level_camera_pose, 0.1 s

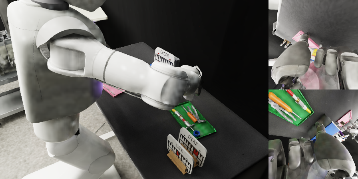R 249 691 811, -9 98 16, -86 0 -50, 77, tips -62 -49 201, -60 -140 200, -30 -74 98, -9 -79 96, 11 -86 85. L -223 809 1135, 27 91 -32, 73 2 68, 62, tips -59 58 199, -57 133 200, -25 80 101, -5 81 94, 14 86 83. Camera 819, 0 63 77, 100 0 0
R562673453491598516414500450077t500500500i500500500m500500500r500500500l500500500 L444702534527591468573502568062t500500500i500500500m500500500r500500500l500500500

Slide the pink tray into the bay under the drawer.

R562673453491598516413500450080 L445702533527591468573502568065t500501500
